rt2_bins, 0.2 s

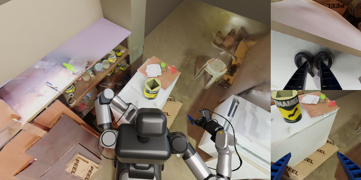R 233 -418 220, 74 30 -60, 38 -93 0, 102. L 270 56 2, 26 -3 -97, 13 99 0, 23. Camera -125 40 1245, 48 2 -88, 3 -100 0

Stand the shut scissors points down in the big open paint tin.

0 128 128 128 128 128 128 0 129 128 135 127 128 129 255
